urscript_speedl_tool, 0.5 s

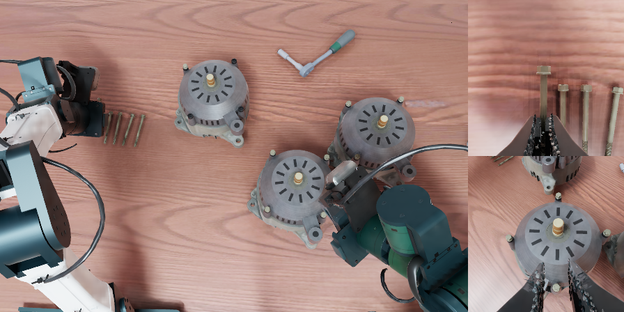R 94 705 189, -52 61 59, 76 2 65, 18. L -342 878 422, 6 89 44, 99 0 -12, 3. Camera 921, -6 93 35, 100 7 0

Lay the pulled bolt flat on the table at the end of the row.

speedl(in_tool([-0.009, -0.001, -0.001, -0.01, 0.00, 0.00]), a=5) # right
rq_move(205) # right
speedl(in_tool([-0.012, -0.001, 0.025, 0.01, -0.02, -0.01]), a=5) # left
rq_move(255) # left
